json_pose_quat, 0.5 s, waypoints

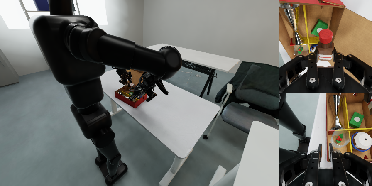R 267 -79 91, -6 56 -83, 99 15 3, 18. L 361 62 113, 30 -42 -86, 94 29 19, 37. Camera -128 -590 602, 55 60 -58, 74 -67 1
{"right": {"position": [0.267, -0.079, 0.091], "rotation": [0.213, -0.620, -0.728, -0.201], "gripper": 0.018}, "left": {"position": [0.361, 0.062, 0.113], "rotation": [0.257, 0.590, 0.762, -0.074], "gripper": 0.037}}

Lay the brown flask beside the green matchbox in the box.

{"right": {"position": [0.267, -0.078, 0.091], "gripper": 0.017}, "left": {"position": [0.361, 0.061, 0.099], "rotation": [0.267, 0.601, 0.750, -0.075], "gripper": 0.000}}
